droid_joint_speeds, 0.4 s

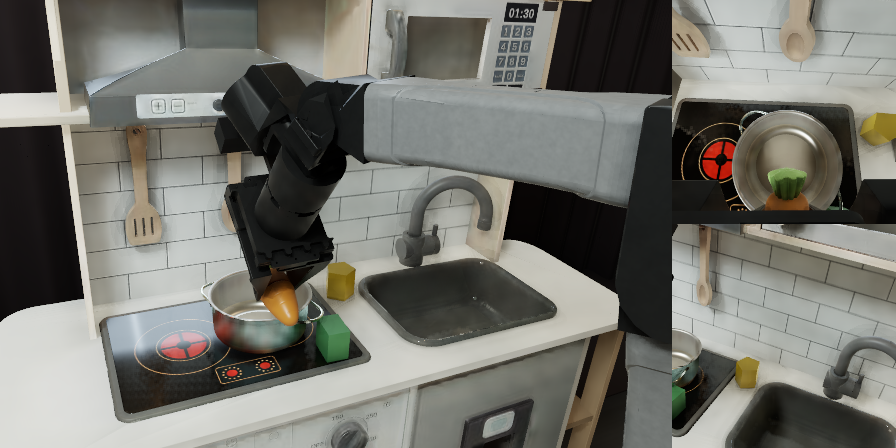R joints 26 100 95 -47 15 17, 400 155 88, 65 1 -76, 4 -100 2, 33. Camera -114 342 402, 82 -41 -39, -43 -90 6

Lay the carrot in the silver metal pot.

[0.00, -0.01, 0.00, 0.00, 0.00, 0.00, 1.00]
